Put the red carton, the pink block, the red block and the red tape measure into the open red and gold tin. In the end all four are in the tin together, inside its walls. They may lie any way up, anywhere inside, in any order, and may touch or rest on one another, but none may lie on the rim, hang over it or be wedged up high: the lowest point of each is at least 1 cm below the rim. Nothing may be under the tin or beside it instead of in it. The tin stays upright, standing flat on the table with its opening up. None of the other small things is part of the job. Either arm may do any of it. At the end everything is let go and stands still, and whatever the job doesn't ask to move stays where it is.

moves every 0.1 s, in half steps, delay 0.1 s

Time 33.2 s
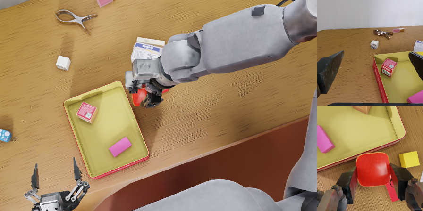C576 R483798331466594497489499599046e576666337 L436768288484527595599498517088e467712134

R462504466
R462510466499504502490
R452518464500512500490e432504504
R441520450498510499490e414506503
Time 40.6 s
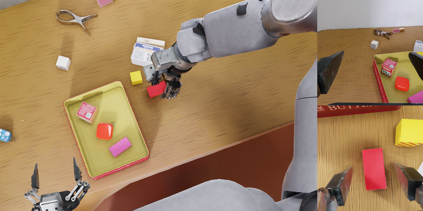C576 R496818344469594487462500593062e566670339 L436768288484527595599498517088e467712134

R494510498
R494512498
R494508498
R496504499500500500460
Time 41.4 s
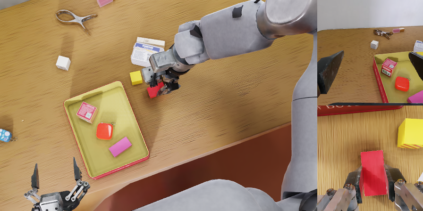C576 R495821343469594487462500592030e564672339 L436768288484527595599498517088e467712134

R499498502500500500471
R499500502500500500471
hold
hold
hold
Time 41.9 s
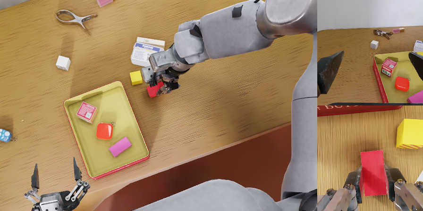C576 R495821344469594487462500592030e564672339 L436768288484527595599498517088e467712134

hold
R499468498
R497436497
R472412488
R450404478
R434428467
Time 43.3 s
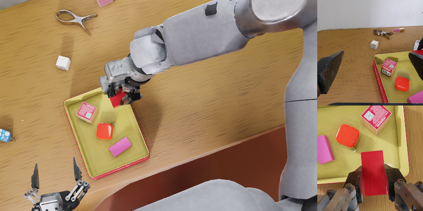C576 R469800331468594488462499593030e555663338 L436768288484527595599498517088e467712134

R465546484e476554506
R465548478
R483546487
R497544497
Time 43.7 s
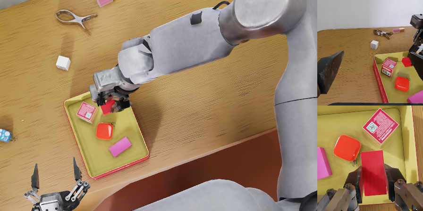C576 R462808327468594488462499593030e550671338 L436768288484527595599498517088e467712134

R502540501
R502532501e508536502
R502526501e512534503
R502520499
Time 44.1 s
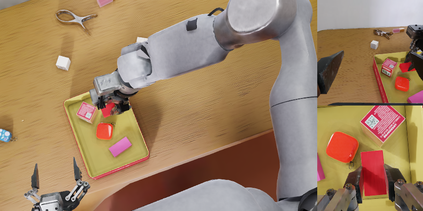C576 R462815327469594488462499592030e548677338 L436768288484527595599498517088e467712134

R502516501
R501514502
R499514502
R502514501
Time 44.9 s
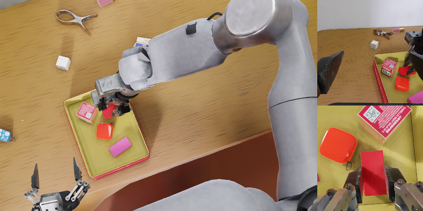C576 R462819327469594488462499593030e548682338 L436768288484527595599498517088e467712134

hold
hold
hold
hold
hold
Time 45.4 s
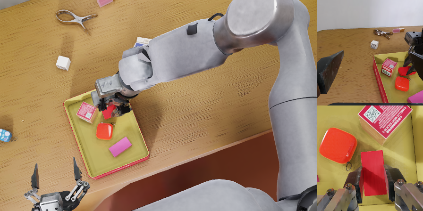C576 R462820327468594488462499593030e549683338 L436768288484527595599498517088e467712134

hold
R500500500500500500517
R500500500499500502517
R500500500499500502515
R499500498500500500506
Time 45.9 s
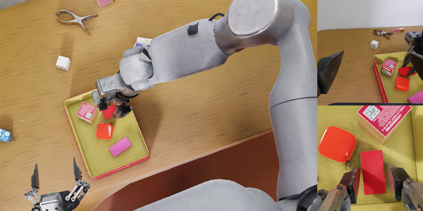C576 R462820328468594488462499593043e549683339 L436768288484527595599498517088e467712134

hold
R497498497
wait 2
R498476499
R500454500
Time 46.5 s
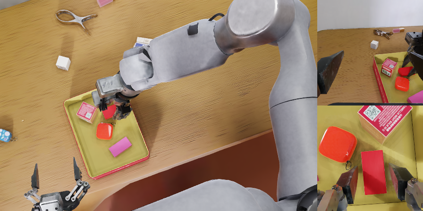C576 R462819327468594488462499593046e550682339 L436768288484527595599498517088e467712134

R499426504
R501412502
R508406508
R522408512
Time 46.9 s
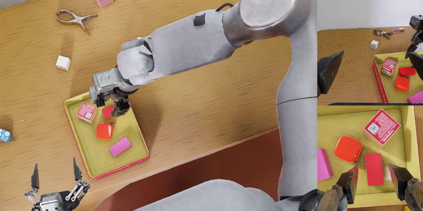C576 R463805327468594487462500593046e554672339 L436768288484527595599498517088e467712134

R544420521
R558432524
R542464520e534454491
R514488508e505476495
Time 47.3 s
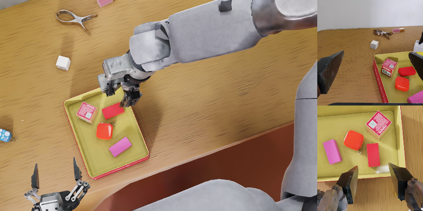C576 R470791330468594487462500593046e563661337 L436768288484527595599498517088e467712134

R504500501
hold
hold
hold
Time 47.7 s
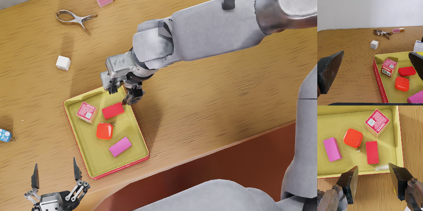C576 R471790331468594488462499593046e564659337 L436768288484527595599498517088e467712134

hold
hold
hold
hold
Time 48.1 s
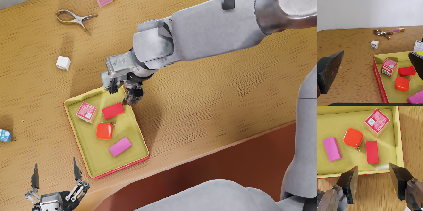C576 R471790331468594488462499593046e564659337 L436768288484527595599498517088e467712134

hold
hold
hold
hold
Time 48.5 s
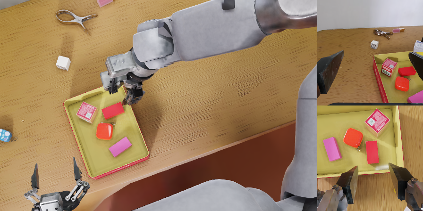C576 R471790331468594488462499593046e564659337 L436768288484527595599498517088e467712134

hold
hold
hold
hold
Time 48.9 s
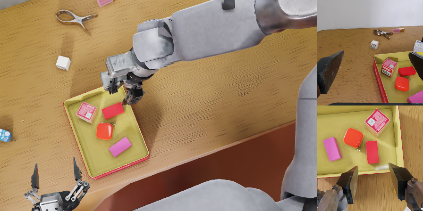C576 R471790331468594488462499593046e564659337 L436768288484527595599498517088e467712134

done
